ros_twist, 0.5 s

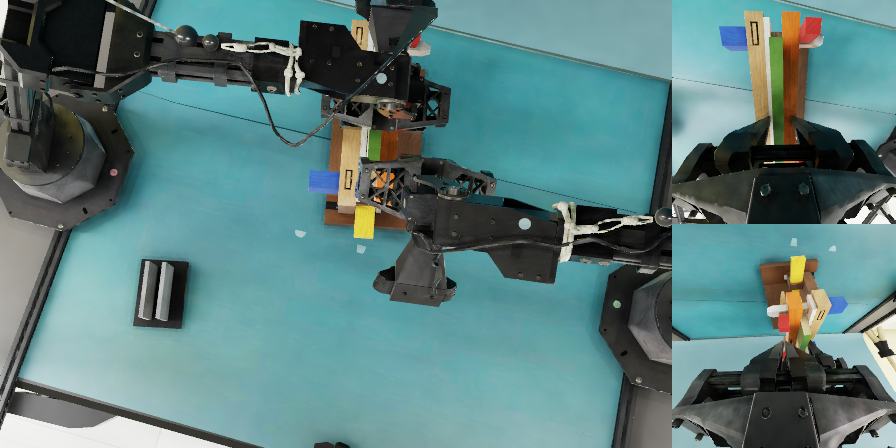R 63 -45 208, 47 19 -86, -18 98 12, 0. L 139 14 173, 24 6 -97, 18 -98 -1, 35. Camera -206 -21 979, 23 6 -97, 26 -97 0

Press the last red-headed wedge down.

right_twist: {linear: {x: 0.000, y: -0.001, z: 0.000}, angular: {x: 0.00, y: 0.00, z: 0.00}}
right_gripper: {position: 0.000}
left_twist: {linear: {x: -0.018, y: -0.004, z: 0.098}, angular: {x: -0.01, y: -0.02, z: 0.00}}
left_gripper: {position: 0.036}
